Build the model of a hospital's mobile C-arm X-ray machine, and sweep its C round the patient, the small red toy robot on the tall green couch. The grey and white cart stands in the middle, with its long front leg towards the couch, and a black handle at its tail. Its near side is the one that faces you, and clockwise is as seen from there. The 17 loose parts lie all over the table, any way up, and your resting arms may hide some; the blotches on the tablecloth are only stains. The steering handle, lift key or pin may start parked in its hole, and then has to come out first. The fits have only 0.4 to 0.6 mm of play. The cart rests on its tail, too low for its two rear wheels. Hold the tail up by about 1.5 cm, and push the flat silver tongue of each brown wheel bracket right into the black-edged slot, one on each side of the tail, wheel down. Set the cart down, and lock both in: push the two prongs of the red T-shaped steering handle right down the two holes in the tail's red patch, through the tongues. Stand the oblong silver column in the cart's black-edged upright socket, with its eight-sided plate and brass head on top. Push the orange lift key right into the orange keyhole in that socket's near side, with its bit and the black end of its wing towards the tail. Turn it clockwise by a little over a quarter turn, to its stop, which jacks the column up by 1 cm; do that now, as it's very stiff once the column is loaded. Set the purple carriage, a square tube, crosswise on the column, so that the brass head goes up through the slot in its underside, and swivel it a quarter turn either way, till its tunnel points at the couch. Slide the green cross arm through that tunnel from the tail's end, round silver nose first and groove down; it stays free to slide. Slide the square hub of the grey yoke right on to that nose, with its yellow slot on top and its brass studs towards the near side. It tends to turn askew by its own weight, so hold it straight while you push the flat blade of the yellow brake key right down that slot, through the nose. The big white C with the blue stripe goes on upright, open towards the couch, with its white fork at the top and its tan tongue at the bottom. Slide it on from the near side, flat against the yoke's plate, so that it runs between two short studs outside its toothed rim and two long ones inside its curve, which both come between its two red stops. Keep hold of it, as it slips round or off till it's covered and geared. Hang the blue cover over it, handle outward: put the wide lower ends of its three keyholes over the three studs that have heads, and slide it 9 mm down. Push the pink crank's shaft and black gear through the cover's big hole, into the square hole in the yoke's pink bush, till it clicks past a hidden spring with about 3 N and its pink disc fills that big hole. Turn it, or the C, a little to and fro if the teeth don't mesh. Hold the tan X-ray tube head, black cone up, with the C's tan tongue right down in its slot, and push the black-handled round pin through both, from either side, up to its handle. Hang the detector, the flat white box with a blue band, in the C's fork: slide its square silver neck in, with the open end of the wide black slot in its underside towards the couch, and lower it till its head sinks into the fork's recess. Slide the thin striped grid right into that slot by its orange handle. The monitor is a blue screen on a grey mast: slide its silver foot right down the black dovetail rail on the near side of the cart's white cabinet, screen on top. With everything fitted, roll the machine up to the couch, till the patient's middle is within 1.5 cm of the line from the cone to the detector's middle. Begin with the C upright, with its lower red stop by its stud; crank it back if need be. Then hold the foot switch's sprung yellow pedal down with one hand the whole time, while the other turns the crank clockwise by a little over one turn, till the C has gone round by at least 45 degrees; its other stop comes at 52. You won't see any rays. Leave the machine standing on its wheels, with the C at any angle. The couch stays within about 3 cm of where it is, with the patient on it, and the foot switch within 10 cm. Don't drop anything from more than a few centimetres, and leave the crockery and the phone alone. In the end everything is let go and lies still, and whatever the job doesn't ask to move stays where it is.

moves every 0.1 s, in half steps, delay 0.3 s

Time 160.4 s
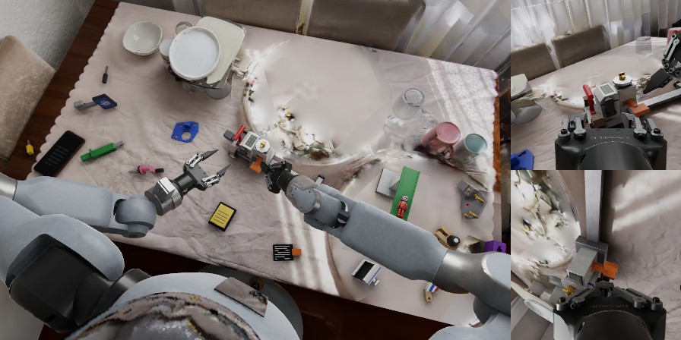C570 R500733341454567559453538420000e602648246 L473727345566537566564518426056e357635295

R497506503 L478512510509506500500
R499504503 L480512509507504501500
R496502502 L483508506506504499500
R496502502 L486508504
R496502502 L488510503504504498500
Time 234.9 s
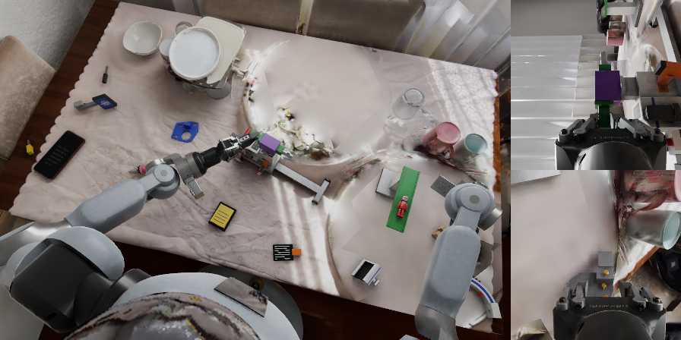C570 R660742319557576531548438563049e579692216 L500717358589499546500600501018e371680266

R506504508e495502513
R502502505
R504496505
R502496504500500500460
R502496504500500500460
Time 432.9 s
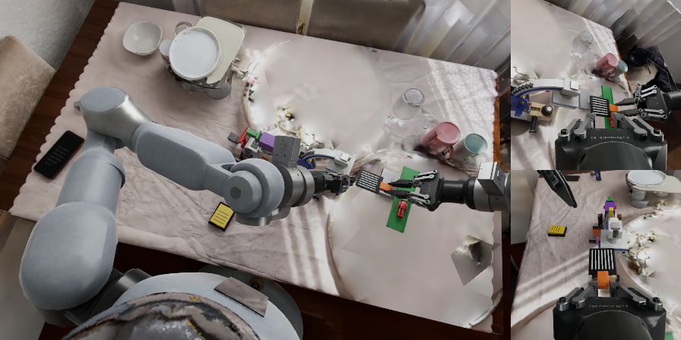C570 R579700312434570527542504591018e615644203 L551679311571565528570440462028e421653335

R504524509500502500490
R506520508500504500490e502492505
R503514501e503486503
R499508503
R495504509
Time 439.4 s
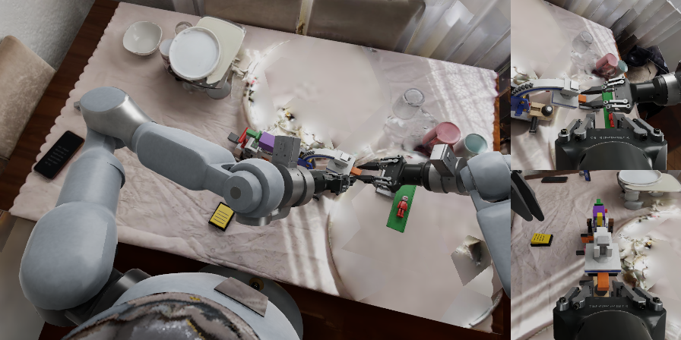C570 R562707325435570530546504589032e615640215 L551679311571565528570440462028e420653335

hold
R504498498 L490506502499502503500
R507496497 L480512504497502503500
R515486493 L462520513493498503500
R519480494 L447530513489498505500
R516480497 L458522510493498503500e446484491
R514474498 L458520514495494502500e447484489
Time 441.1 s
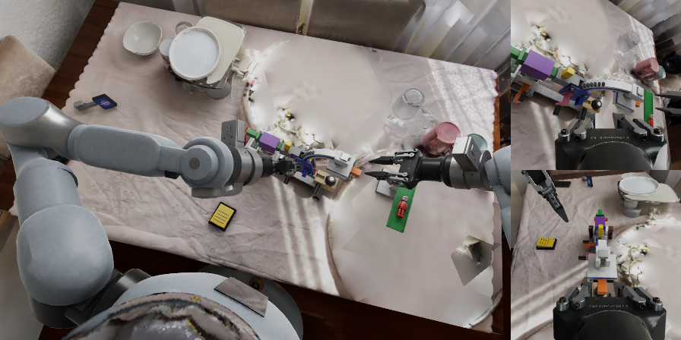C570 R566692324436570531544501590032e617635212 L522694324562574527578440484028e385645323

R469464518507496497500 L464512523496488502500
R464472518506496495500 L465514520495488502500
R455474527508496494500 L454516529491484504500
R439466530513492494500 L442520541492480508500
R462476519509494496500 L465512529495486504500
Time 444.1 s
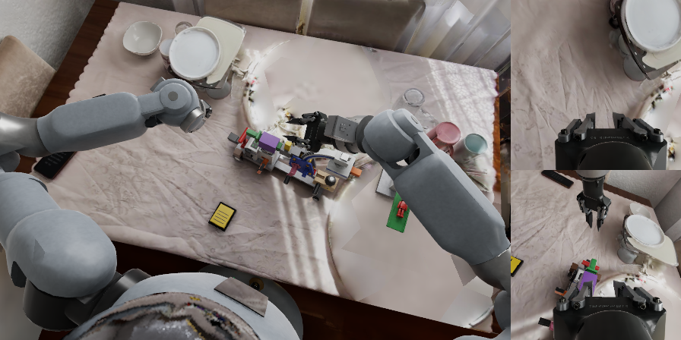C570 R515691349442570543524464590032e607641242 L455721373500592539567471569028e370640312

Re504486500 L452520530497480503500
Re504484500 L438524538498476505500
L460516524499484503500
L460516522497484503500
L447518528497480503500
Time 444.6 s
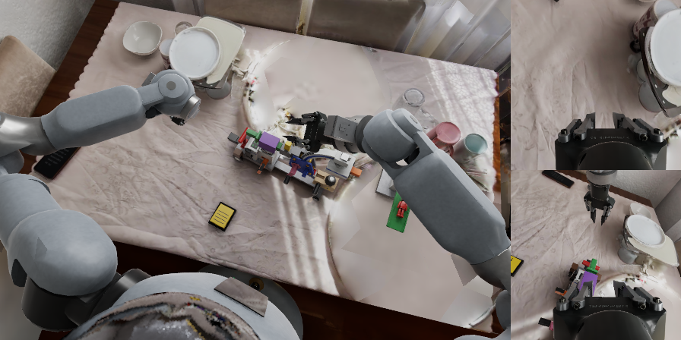C570 R515691349442570543523464590032e607640242 L443726381489592537555475580028e371642312

L437518537498476505500
L460512524499484503500
L460510522496484502500
L446510526495480502500
L432512535495476504500
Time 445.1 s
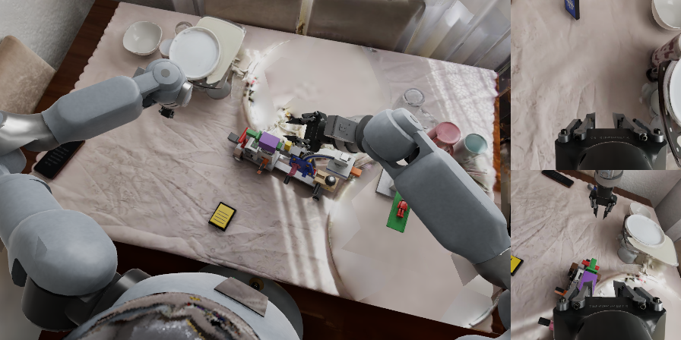C570 R515691349443570543524464590032e608639242 L431730387481593533542478588028e371643312

Re504486500 L459508521498484501500
Re504486500 L458506519496484502500
L444504523495480502500e507514501
L430504529495476502500e508514503
L455504518496484500500
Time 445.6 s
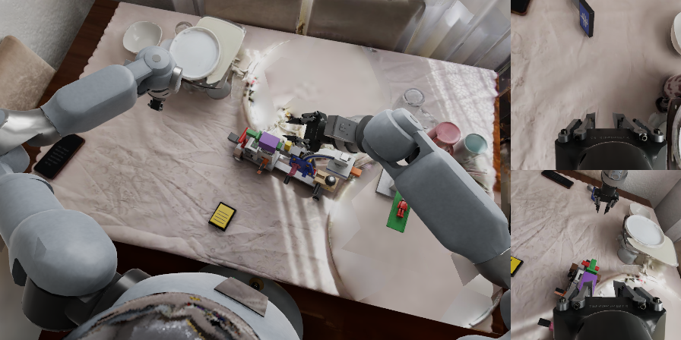C570 R515691349442570543524464590032e608638242 L419733393475593525528482594028e372644313

L454502514494484501500
L445498518493482499500
L427496524494476501500
L452498515495484502500
L456496513494486501500
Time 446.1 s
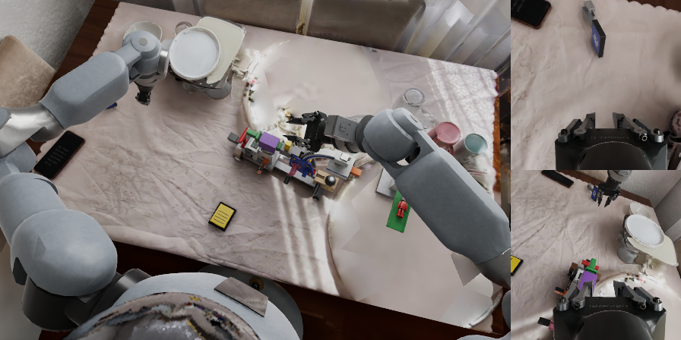C570 R515691349443570543524464590032e608637242 L405733398470594516513487598028e374645314

Re502488499 L445492514492482497500
Re503486501 L430488516493476499500
L453492512495484498500
L466496507495488498500
L467494504495488498500
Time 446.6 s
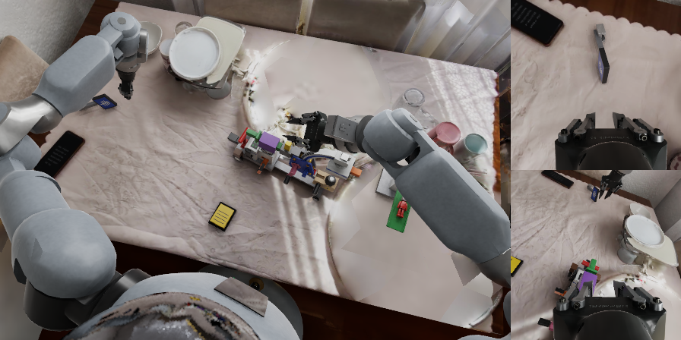C570 R515691349442570543524464590032e608636242 L390731402468595505496493600028e376645316

L468492506496488500500
L473496503496492500500
L476496504497494499500
L481498502497494499500
L491500500
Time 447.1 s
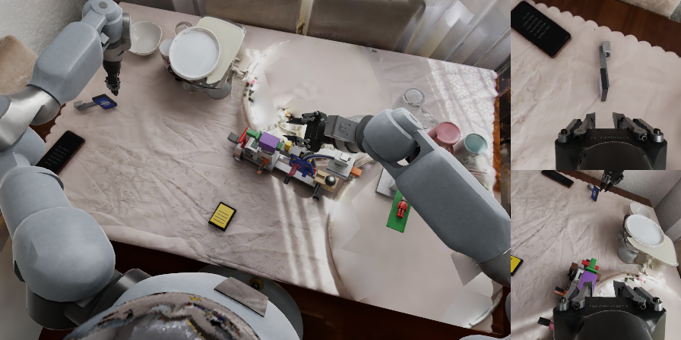C570 R515691349443570543524464590032e608635242 L382730403469595499486497599028e378643318

L494500501498498501500
L492498501497496499500
Re502488499 L487496501
Re503486501 L485496500497496499500
L493500499
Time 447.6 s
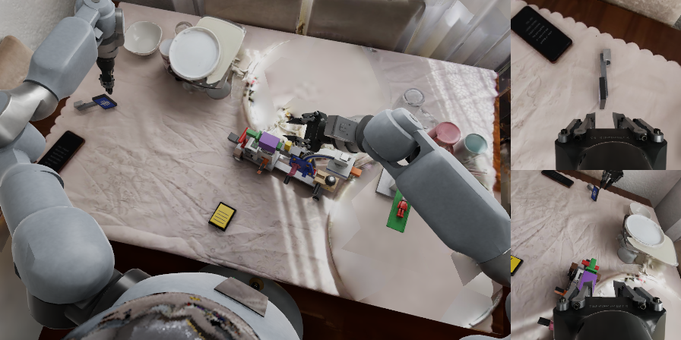C570 R515691349443570543524464590032e608635242 L379729404470595496483499598028e379642320

hold
hold
hold
hold
hold
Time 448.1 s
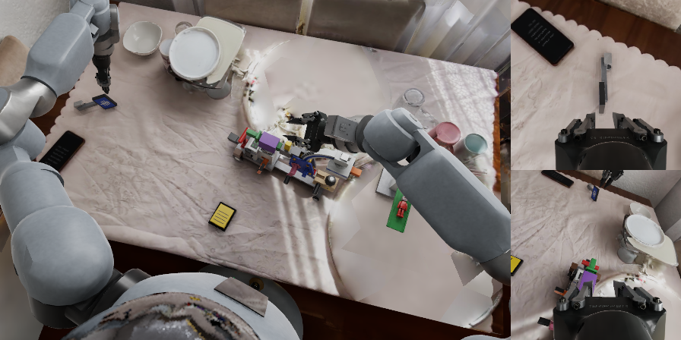C570 R515691349443570543524464590032e608634242 L377729404470595495481500598028e379641320

hold
L498504501
L496510500
L496514500
L495516498
L495516498
L493514499
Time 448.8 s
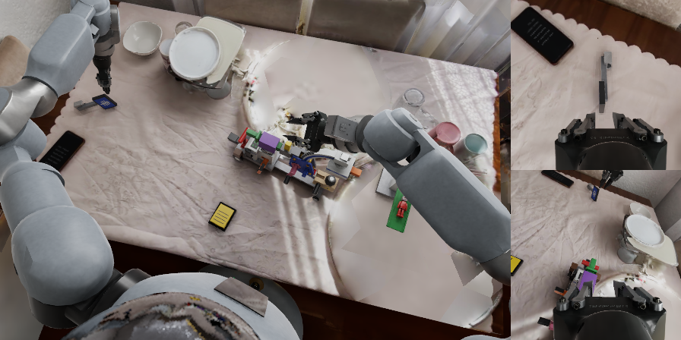C570 R515691349443570543524464590032e608634242 L377730404471595494481500598028e380641321

L496514500
L496514500
L495516498
L493516499e502518495
L496512500e503518497
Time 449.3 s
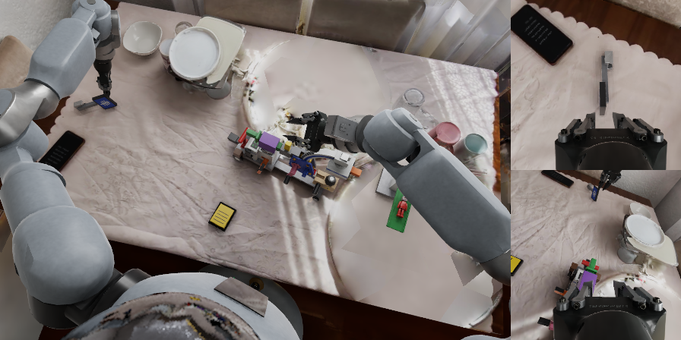C570 R515691349443570543524464590032e608634242 L376734404471595494481500598028e380643320

L499512498
L495512498501498502500
L493514499
L494514501
L493514499
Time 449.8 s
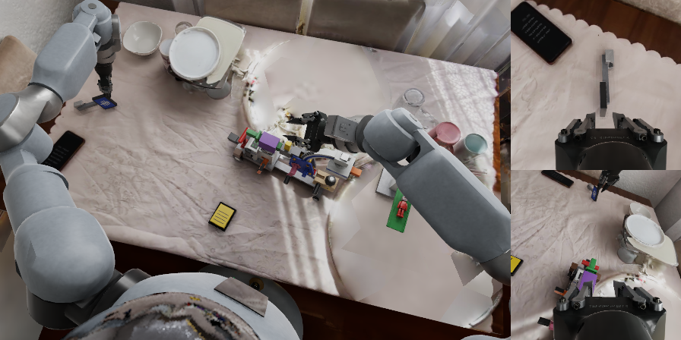C570 R515691349443570543524464590032e608634242 L375737403470595494481500598028e381645320

L493516499
L495516498
L496512500
L496512500
L496514500e504518494
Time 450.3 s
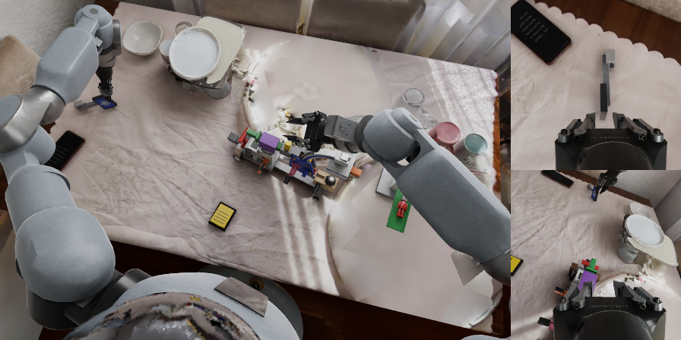C570 R515691349443570543524464590032e608634242 L374740403470595494480500598028e381646320

L495514498e504518494
L497516497
L493514499
L493514499
L496514500
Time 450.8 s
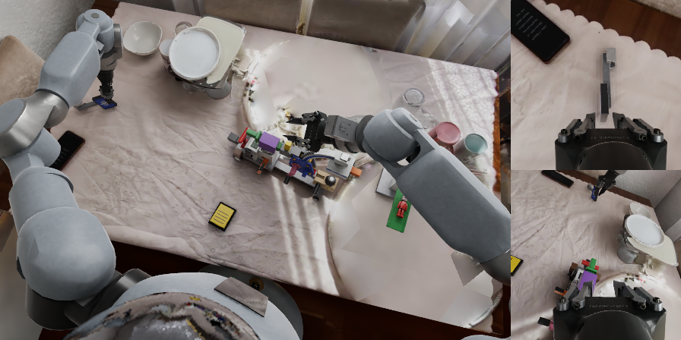C570 R515691349443570543524464590032e608634242 L373744403470595494480499598028e382649320

L496514500
L495514498
L493514499
L496512500
L496510500
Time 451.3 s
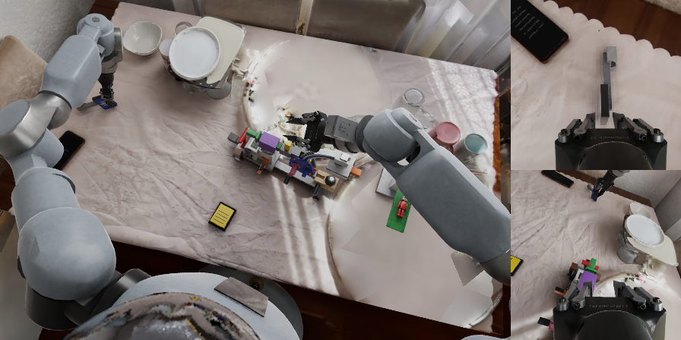C570 R515691349443570543524464590032e608634242 L372747403470595494480500598028e383650320

L496510500
L496508500e502514495
L497504499e502512495
L501502497500500500472
L500500500501500502472
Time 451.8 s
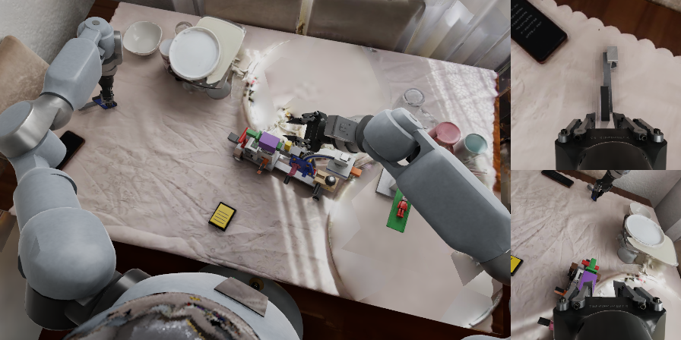C570 R515691349443570543524464590032e608634242 L370749403469595495480499598028e384652320

L500500500500500500482
L498500501500500500483
L498500501500500500483
hold
hold
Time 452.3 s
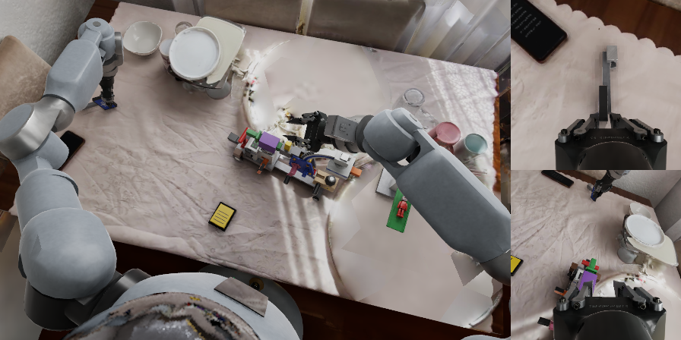C570 R515691349443570543524464590032e608634242 L371750403470595494480499598018e384653319

hold
hold
L500500500500500500514
L500500500500500500509
L500500500500500500507
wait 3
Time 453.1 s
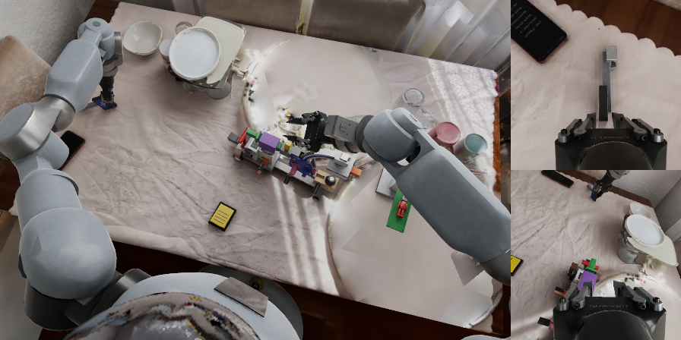C570 R515691349443570543524464590032e608634242 L371750403470595494480499598026e384653319

L500494500
L503490501
L506476504
L511466504
L516450506
L522438505
L524432509
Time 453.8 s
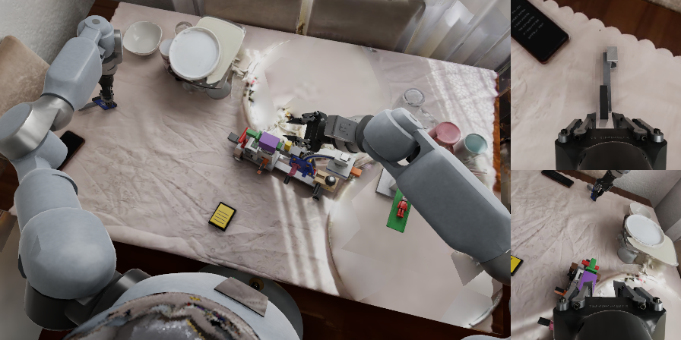C570 R515691349443570543524464590032e608634242 L372746403470595494480500598026e383651319

L523434507
L518454505
L508470503
L504488498
L500494500
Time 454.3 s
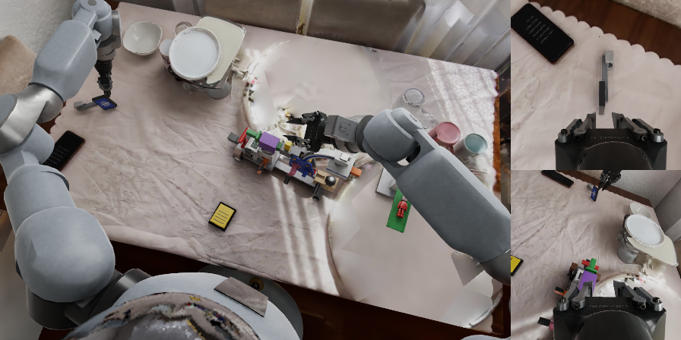C570 R515691349443570543524464590032e608634242 L376732404470595494480500598026e381645320

hold
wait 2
L500506500
L497512499
L497514497
L496514495
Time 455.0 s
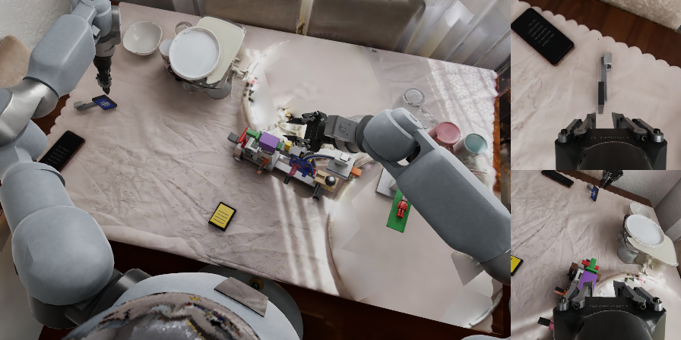C570 R515691349443570543524464590032e608634242 L377730404470595494480500598026e380642320

L495514498
L495516498
L496516500
L496516500
L495516498502502499500
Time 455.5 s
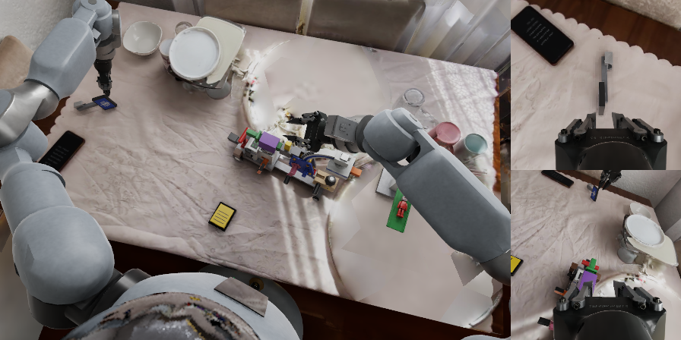C570 R515691349443570543524464590032e608634242 L376732403470595495480499598026e379642320

L495516498e499516492
L497510497e502516495
L504512498
L497514497
L495516498
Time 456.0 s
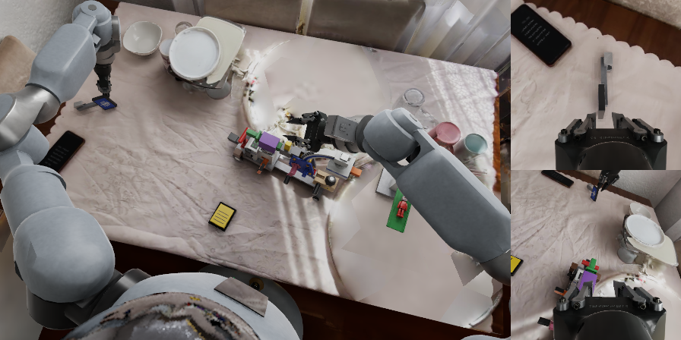C570 R515691349443570543524464590032e608634242 L375736403470595496481498598026e379644319

L495516498
L495516498
L495516498
L495516498
L497512499
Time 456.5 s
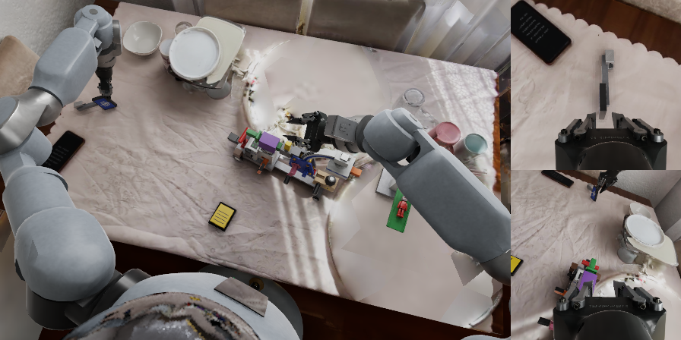C570 R515691349443570543524464590032e608634242 L374739403470595496481499598026e380646319

L497512499
L496514500
L495516498e505518496
L495516498e504520494
L498518496
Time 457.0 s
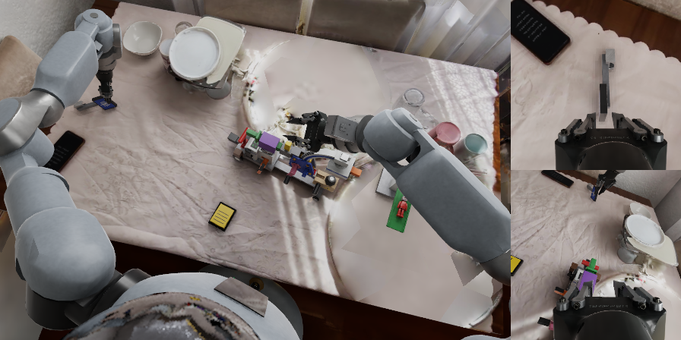C570 R515691349443570543524464590032e608634242 L373742403470595496481499598026e380647319

L497514497
L495512498
L495514498
L495516498
L495516498
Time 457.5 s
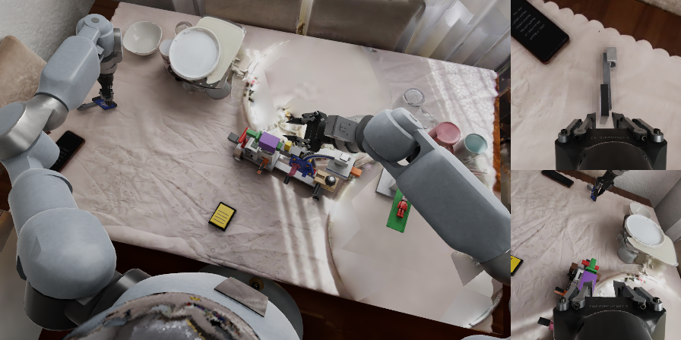C570 R515691349443570543524464590032e608634242 L372746402470595496481499598026e381650318

L496512500
L497510499
L497512499
L497510499
L497504499
